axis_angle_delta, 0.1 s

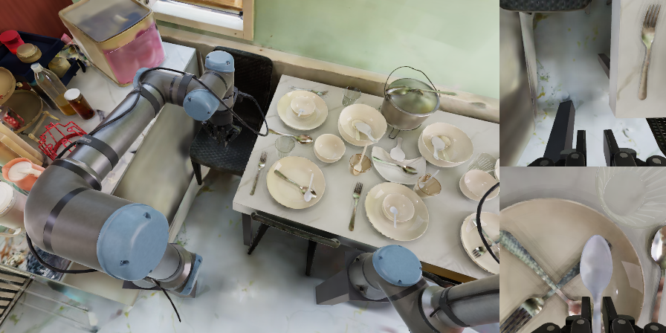R 126 -888 100, -2 1 -100, -24 -97 0, 14. L 375 149 233, -14 4 -99, -27 -96 0, 19. Camera -177 30 1049, 49 2 -87, 5 -100 0

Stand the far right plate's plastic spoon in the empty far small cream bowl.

right position: 5.1 1.5 3.4; rotation: 0.04 0.96 -0.28 1.9; gripper: 0.0
left position: 0.0 0.0 0.0; gripper: 1.9
